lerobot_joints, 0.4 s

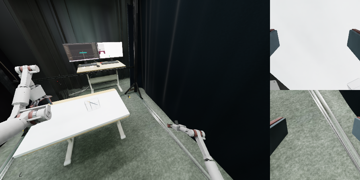R joints 110 -78 -87 -78 16 51 -7, 701 -397 -161, 74 1 -67, 0 -100 -2, 78. L joints -154 -68 79 -54 1 120 -58, 647 717 144, 0 0 -100, 99 -13 0, 78. Torso joints 301. Base. Camera 104 -3 627, 86 -1 -51, -1 -100 -1
{"right_j1.pos": 109.9, "right_j2.pos": -78.4, "right_j3.pos": -86.8, "right_j4.pos": -77.8, "right_j5.pos": 16.0, "right_j6.pos": 51.2, "right_j7.pos": -6.7, "right_grip.pos": 100, "left_j1.pos": -154.2, "left_j2.pos": -68.5, "left_j3.pos": 79.4, "left_j4.pos": -53.5, "left_j5.pos": 0.7, "left_j6.pos": 119.6, "left_j7.pos": -58.0, "left_grip.pos": 100, "t1.pos": 301.0, "forward.pos": 0.0, "left.pos": 0.0, "turn_left.pos": 0.0}

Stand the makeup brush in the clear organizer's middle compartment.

{"right_j1.pos": 109.9, "right_j2.pos": -78.4, "right_j3.pos": -86.8, "right_j4.pos": -77.8, "right_j5.pos": 16.0, "right_j6.pos": 51.2, "right_j7.pos": -6.7, "right_grip.pos": 100, "left_j1.pos": -154.2, "left_j2.pos": -68.5, "left_j3.pos": 79.4, "left_j4.pos": -53.5, "left_j5.pos": 0.7, "left_j6.pos": 119.6, "left_j7.pos": -58.0, "left_grip.pos": 100, "t1.pos": 301.0, "forward.pos": 11.8, "left.pos": 9.7, "turn_left.pos": -2.3}
